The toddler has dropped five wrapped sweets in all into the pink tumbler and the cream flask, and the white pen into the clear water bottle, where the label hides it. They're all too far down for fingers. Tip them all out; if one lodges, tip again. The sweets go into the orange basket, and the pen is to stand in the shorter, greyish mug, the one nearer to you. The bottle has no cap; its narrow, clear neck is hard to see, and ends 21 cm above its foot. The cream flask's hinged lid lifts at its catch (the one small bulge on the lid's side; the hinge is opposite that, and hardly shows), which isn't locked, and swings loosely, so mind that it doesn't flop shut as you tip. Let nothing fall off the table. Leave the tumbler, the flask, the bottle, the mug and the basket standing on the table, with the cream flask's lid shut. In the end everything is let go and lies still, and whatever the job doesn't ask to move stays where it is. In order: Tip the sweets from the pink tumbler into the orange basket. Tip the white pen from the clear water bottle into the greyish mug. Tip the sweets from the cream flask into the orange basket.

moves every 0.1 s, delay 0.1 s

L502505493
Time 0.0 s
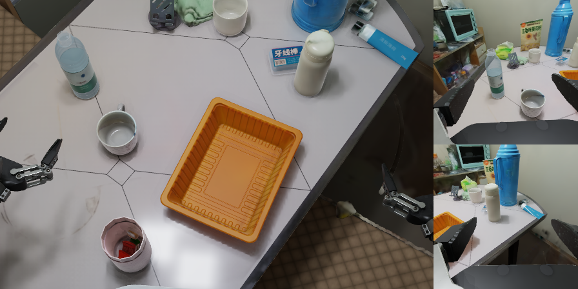C568 R585727338484526595599499517101e581736181 L425724353537524590592501462100e398737198

L505510487500501500500
L511522472501507499500e506476465
L514530460502512499500e508469459
L511543453501517498500
L511542452502522497500
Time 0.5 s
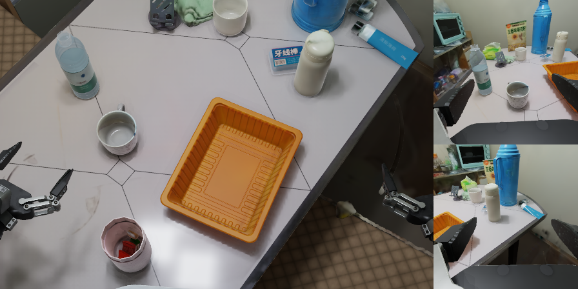C568 R585727338484526595599499517101e581736181 L433733338554517582584502445100e400730188

L509544453502524496500
L510543454502524496500
L510544455501521496500
L511542456501518496500
L513540458500510497500
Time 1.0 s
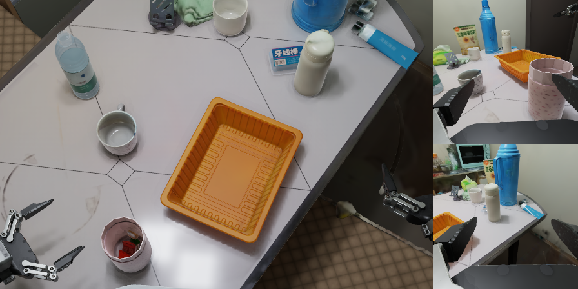C568 R585727338484526595599499517101e581736181 L440753313584509554554502416100e396725186

L513538460499504498500e501485487
L512528468e495480488
L507521477
L504510489
L501504496
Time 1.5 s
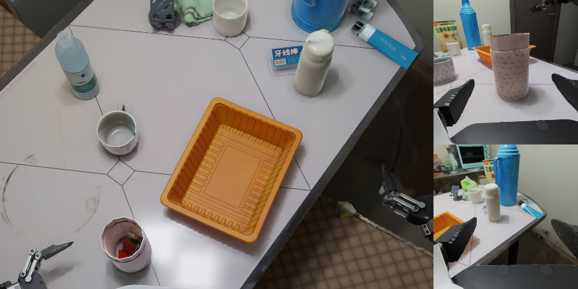C568 R585727338484526595599499517101e581736181 L445765299586508551551500414100e396721183

hold
hold
L509501506
L519502513
L535500522
L546501528e503521516
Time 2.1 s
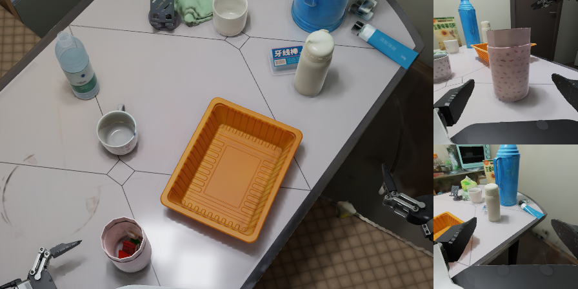C568 R585727338484526595599499517101e581736181 L451767304586510551551500414100e397724185

L542499524e502519515
L532498516
L516498509501501500462
L506497503501500500462
L500499501500500500472
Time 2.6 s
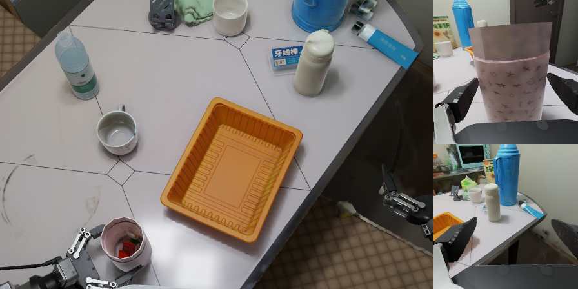C568 R585727338484526595599499517101e581736181 L464767311586508550550501414079e398730189

L500499501500500500484
L500499501500500500484
L500499501500500500484
L500492500
L500485500
L500481500
L501481501
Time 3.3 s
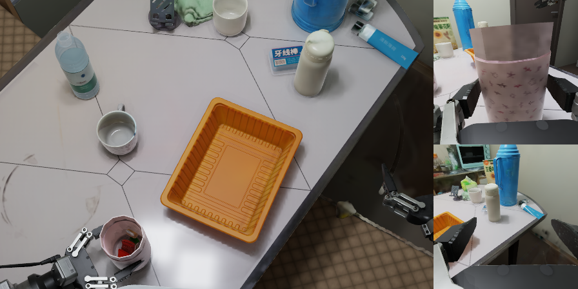C568 R585727338484526595599499517101e581736181 L464763311586509550550500414079e398729189

L501488501
L500494500
L500498500
hold
L500498500
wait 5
L500498503506500504490
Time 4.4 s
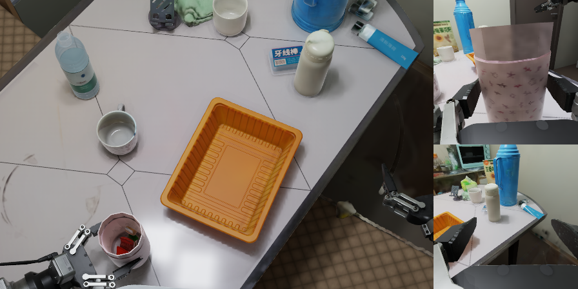C568 R585727338484526595599499517101e581736181 L464760311586509550550500414079e398729188

L501496506511500508490
L503493523519499514490
L505491538525499520490
L510485554527497521490
L515483563526496520490
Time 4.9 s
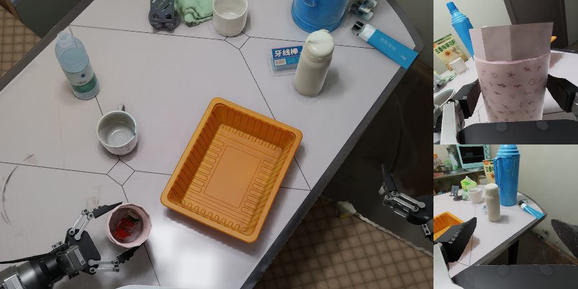C568 R585727338484526595599499517101e581736181 L465760325581517556545544422079e401736195

L522481564524495519490
L527481563522495519490
L535481558520495520490
L540481556520495522490
L548481548520496524490e511521549
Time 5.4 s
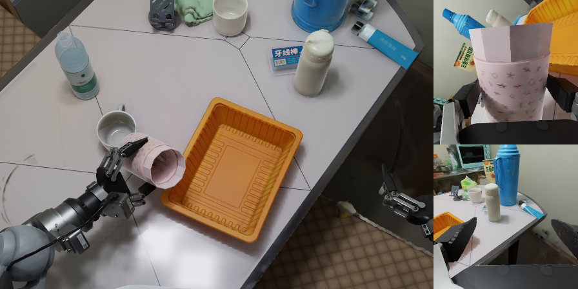C568 R585727338484526595599499517101e581736181 L478755357566524571523584450079e409753216

L551482542520496526490e505515552
L545487527519500527490
L537491517517501527490
L522497509514502525490
L514499502511504523490e482495527
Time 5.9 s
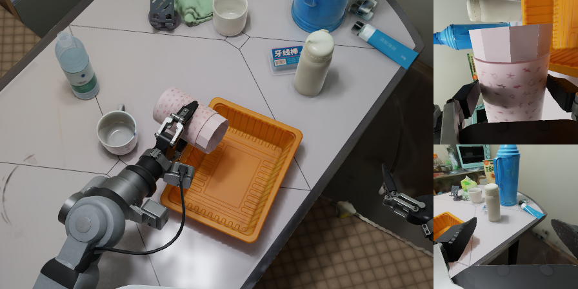C568 R585727338484526595599499517101e581736181 L495752371550529582478595480079e410758236

L507501501510505522490e478493525
L508500501510507521490
L509501501509507521490
L509502502509507520490
L511502502509509520490
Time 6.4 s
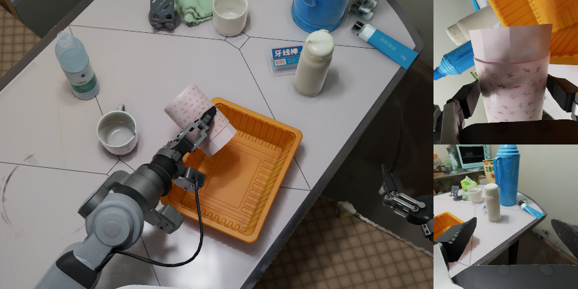C568 R585727338484526595599499517101e581736181 L498754371547534582441581500079e403755248

L510504502508509520490
L508503502507507517490
L508503501506505514490
L505501501504503507490
L502499501
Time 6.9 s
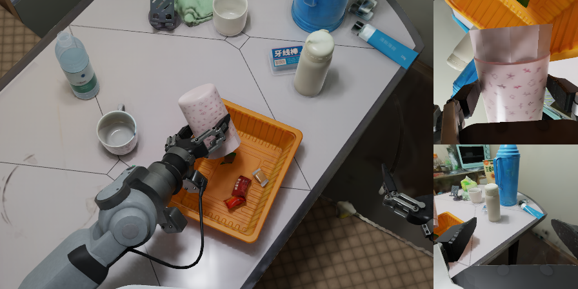C568 R585727338484526595599499517101e581736181 L502756371547538580423562516079e399752256

L498499502
L499499502
L499499502
L499499502
hold
hold
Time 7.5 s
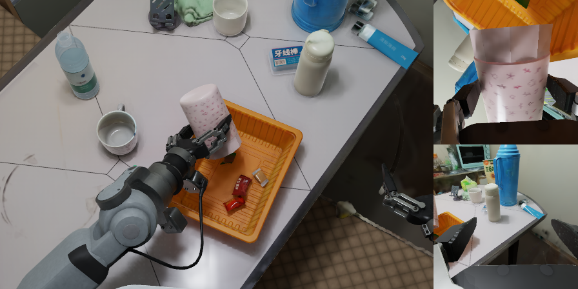C568 R585727338484526595599499517101e581736181 L502756371547538580423561516079e399752255

hold
L497498501498497494490
L494496501495495488490
L487495498490491477490
L482492497487487468490
L469498489484488465490
L460502481484491464490
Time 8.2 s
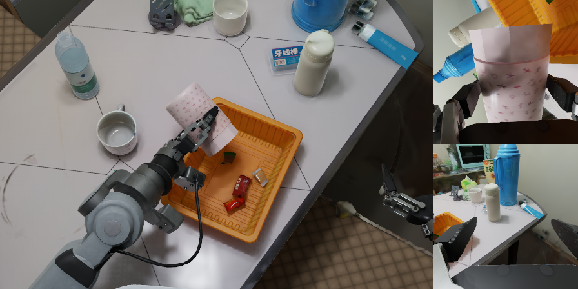C568 R585727338484526595599499517101e581736181 L496753369550531581458591491079e400753241

L450505472482494465490
L448507463481498465490
L451507454480501467490
L455510447478503469490
L464513443476505471490e475455451
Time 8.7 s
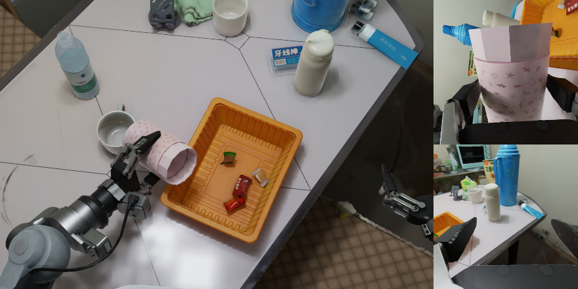C568 R585727338484526595599499517101e581736181 L476753351565521573515590460079e394743214

L471516440475506473490e474452460
L479520438473506474490
L484521438471506474490
L490518447469506475490
L494515456468504476490
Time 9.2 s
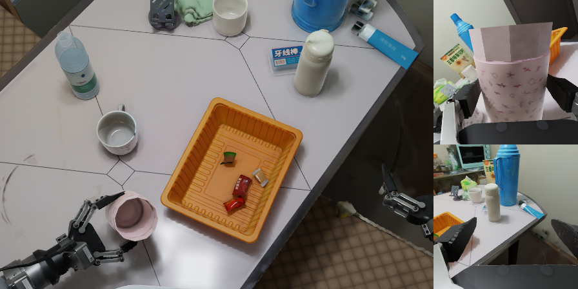C568 R585727338484526595599499517101e581736181 L465759319583512555548536420079e382722197

L498514472474502481490e491486500
L500517483480501486490e499500501
L499513495490500492490
L500513498498500497490
L501508499
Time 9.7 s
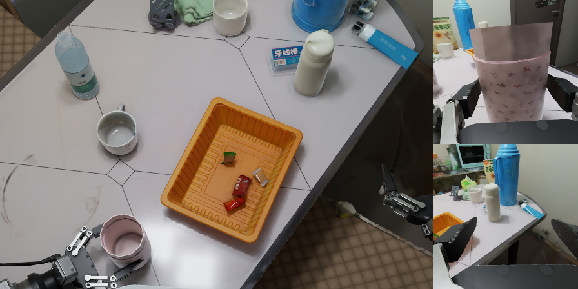C568 R585727338484526595599499517101e581736181 L464765312586509551551501414079e378716197

L501506499
L501502499
Le505504497
Le505503496
hold
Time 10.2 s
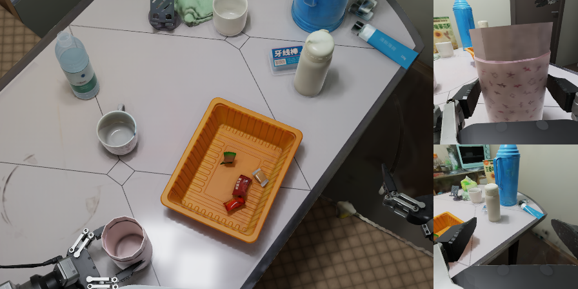C568 R585727338484526595599499517101e581736181 L464767312586508551551500414079e379718198

hold
hold
L499500499500500500522
L499500499500500500522
L498499499500500500518
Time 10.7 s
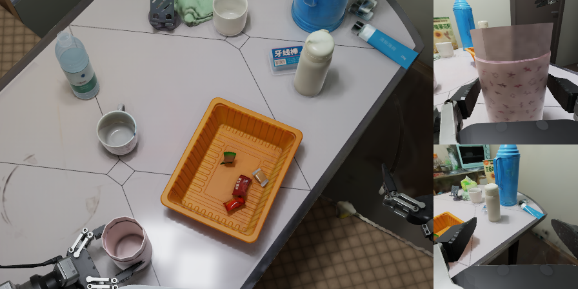C568 R585727338484526595599499517101e581736181 L464767312586508551551501414095e380718197

L497500498499500500505
L489499493
L482499488e505493488
L466498487e504489486
L453494490
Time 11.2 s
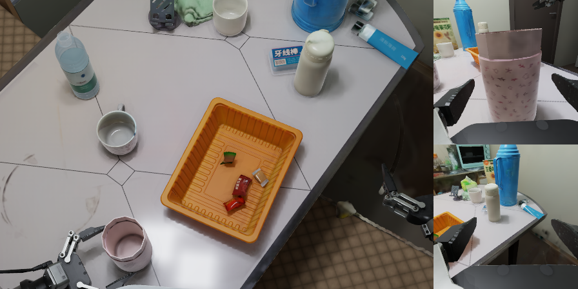C568 R585727338484526595599499517101e581736181 L457765308586507550550500413100e380716195

L451494515500497501500
L456494538500495501500e494510516
L466492554501490501500e502523516
L472492562502485500500
L479493563502482498500
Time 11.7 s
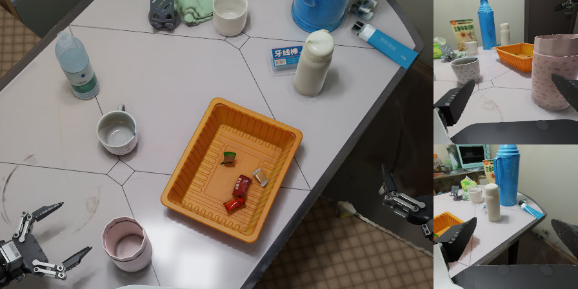C568 R585727338484526595599499517101e581736181 L437762327578507562562500422100e380719198

L482494564502480498500
L487494563503479498500
L490492563503478498500
L493493564503480498500
L494492564504482498500
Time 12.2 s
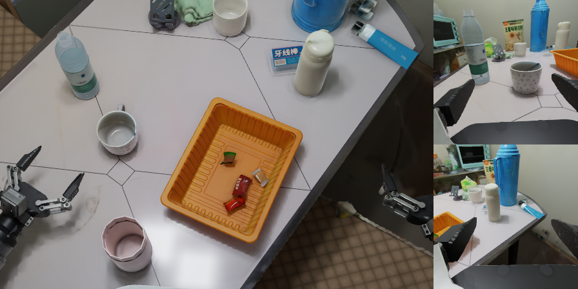C568 R585727338484526595599499517101e581736181 L428760360548503588588501452100e387735208

L493495564503486498500e523538541
L494498563502490498500
L494498548501494499500
L497499532
L498501515
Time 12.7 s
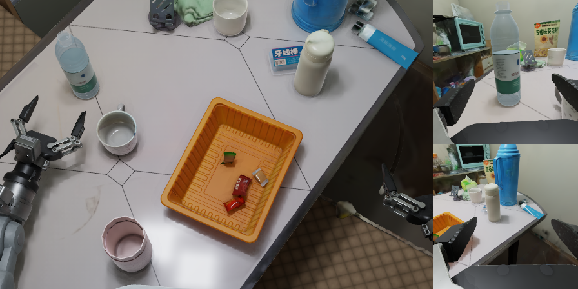C568 R585727338484526595599499517101e581736181 L425759386534499594594500466100e395748224

L499501506
L499502501
hold
hold
hold
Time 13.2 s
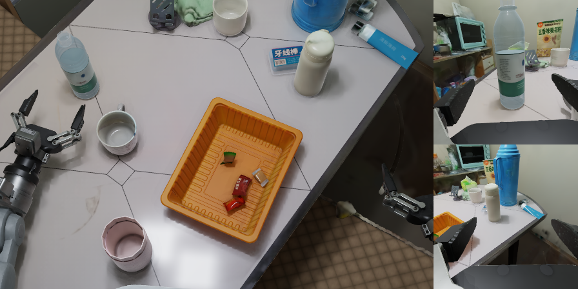C568 R585727338484526595599499517101e581736181 L424759387533499594594500467100e395749228

hold
L504501509
L508501519
L513499535500500500483
L517499547500500500483
L515498541501500500484
L510499530501500499493
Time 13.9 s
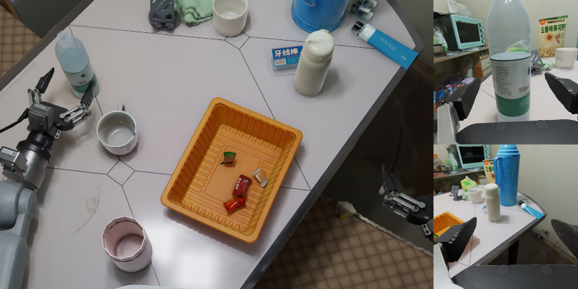C568 R585727338484526595599499517101e581736181 L431759404534500594594501466083e398753240

L504501515500500499460
L502500505500500500460
L500500500500500500471
L500501500500500500484
L500501500500499500484
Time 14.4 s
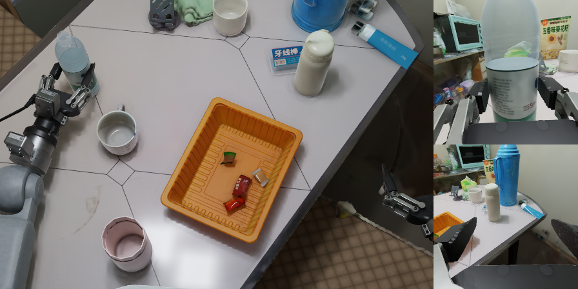C568 R585727338484526595599499517101e581736181 L432759408534499594594501466057e400754246

L500501500500499500484
L501494499
L501487499
L500481500
L498479500
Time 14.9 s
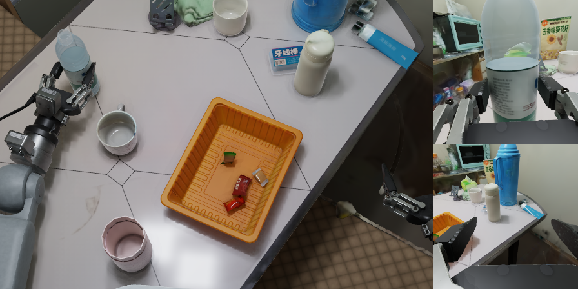C568 R585727338484526595599499517101e581736181 L432756407534500594594500466057e400753246

L499486500
L499493500
L499498500
L498498500
L498498500
hold
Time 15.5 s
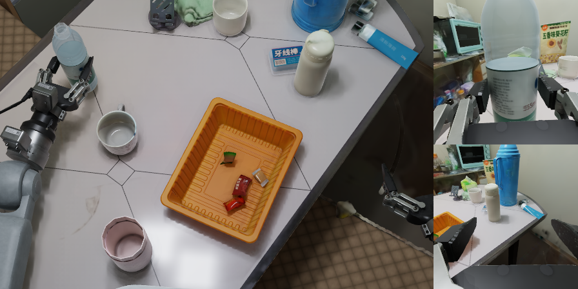C568 R585727338484526595599499517101e581736181 L432752407534499594594501466057e398753246

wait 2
L501500499502500507490
L501500497504500514490
L504500490508501523490
L507500484511501530490
L506502478511500533490
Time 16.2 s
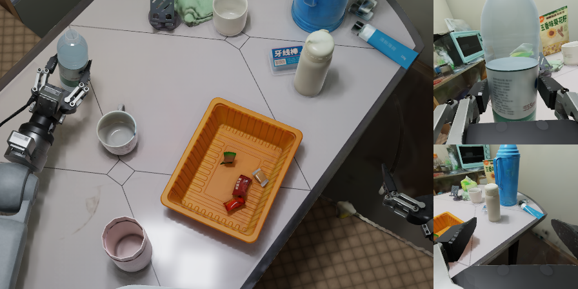C568 R585727338484526595599499517101e581736181 L432752404533500594589535469057e393749243

L504501474511500533490
L498501472511501532490
L494501472511501532490
L489502474511500533490
L486501475511500533490
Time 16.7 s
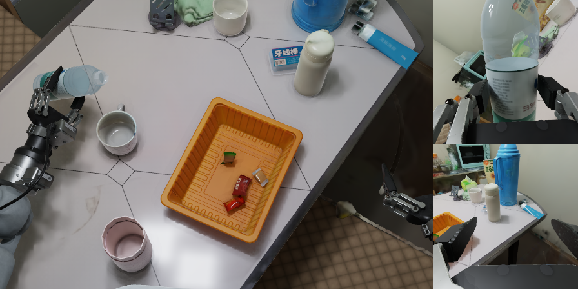C568 R585727338484526595599499517101e581736181 L430752391533499595550585483057e381740234

L486501480510499533490
L487501484510499533490
L494500489508500525490
L497501494506500518490e494492497
L500500498503500509490e499498498
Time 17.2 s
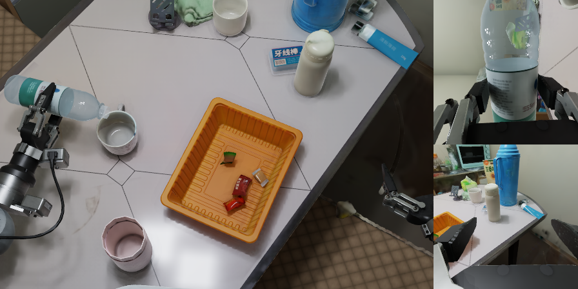C568 R585727338484526595599499517101e581736181 L424752385532500595504600499057e374730229

hold
hold
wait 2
L500499500502500506490
L500498499504500512490
L503496498505500516490
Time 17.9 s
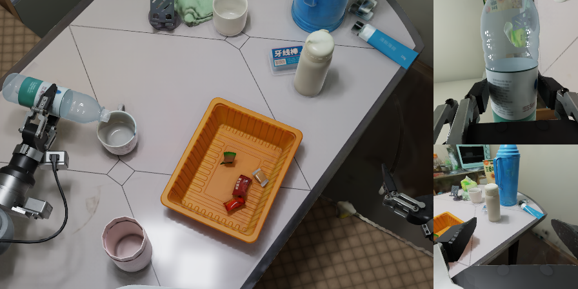C568 R585727338484526595599499517101e581736181 L424751384531500595490599503057e372729229

L505496497506500519490
L508493497507500521490
L509493497506500521490
L512491496506501520490
L513490495506501520490
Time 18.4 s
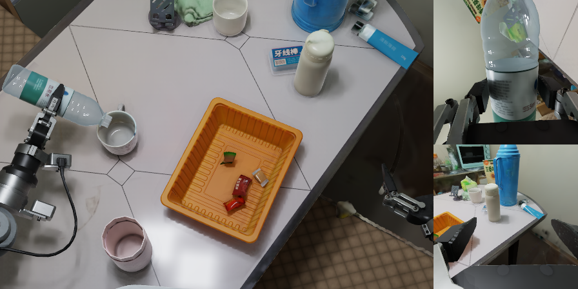C568 R585727338484526595599499517101e581736181 L426748383530500595453587515057e368723231

L515490494506501520490
L517489494506501520490
L518489494506501520490
L519487494507501519490
L520486494507501519490
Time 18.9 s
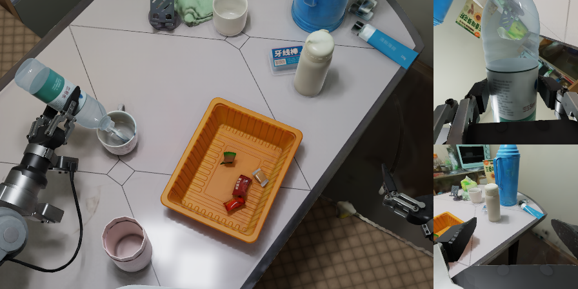C568 R585727338484526595599499517101e581736181 L433742381531501595424561524057e364716234

L521488493506501520490
L518489494505501516490
L516492495504501512490
L509497498502500506490
L504499499
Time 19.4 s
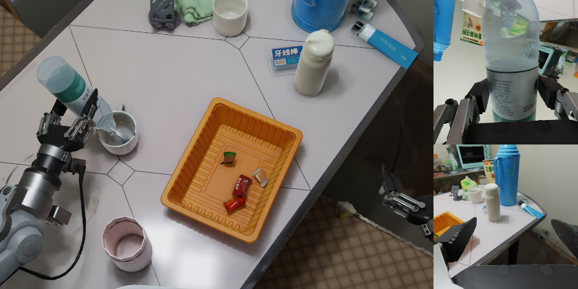C568 R585727338484526595599499517101e581736181 L441738378531501595412537528057e362714238

hold
hold
hold
L496497502499500495490
L491494503497500490490
L481492506494500481490
